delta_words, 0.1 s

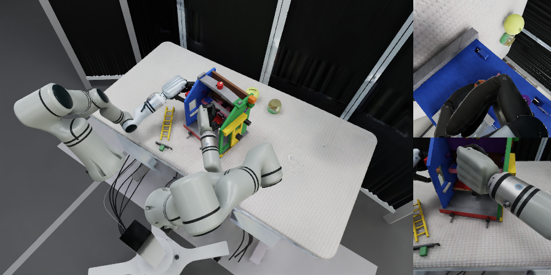R 60 817 649, 68 50 53, -58 -7 81, 34, tips -17 95 112, -33 124 135, -29 87 77, -41 86 60, -60 81 54. L -48 856 785, 87 44 -22, 49 -72 50, 18, tips 16 96 109, 41 112 136, 36 84 80, 48 85 63, 64 81 53. Camera 976, 0 83 55, 100 0 0

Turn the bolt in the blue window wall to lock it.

R tipaway 0 open 7t500500499i500499500m500500500 L right 0 tipaway 0 open 13i500500500l500500500
